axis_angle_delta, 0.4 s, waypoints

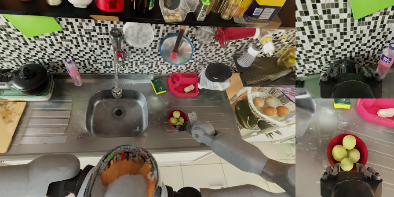R 427 -220 160, 43 14 -89, 51 -85 12, 46. L 395 707 367, 85 9 -53, 10 -99 0, 40. Camera -2 -3 1113, 50 2 -87, 23 -97 11

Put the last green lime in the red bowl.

right position: -1.0 0.1 5.0; rotation: -0.08 0.12 -0.99 0.3; gripper: 4.7
left position: 0.0 0.0 0.0; rotation: -0.60 0.51 -0.61 0.2; gripper: 4.0
